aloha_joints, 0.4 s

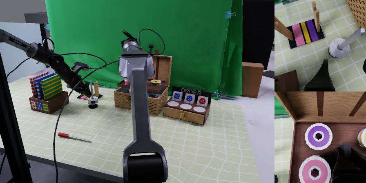R joints 26 134 -127 -18 60 34, 551 -107 130, 52 -5 -85, -7 -100 1, 12. L joints -22 105 -65 3 20 -3, 421 131 89, 53 -20 -82, -37 -93 -1, 65. Camera -370 -413 490, 87 31 -39, 34 -94 0
[-0.389, 1.829, -1.130, 0.056, 0.350, -0.047, 0.65, 0.452, 2.341, -2.214, -0.311, 1.044, 0.599, 0.12]

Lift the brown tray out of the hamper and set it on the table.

[-0.389, 1.829, -1.130, 0.056, 0.350, -0.047, 0.66, 0.547, 2.127, -1.928, -0.360, 0.973, 0.699, 0.00]
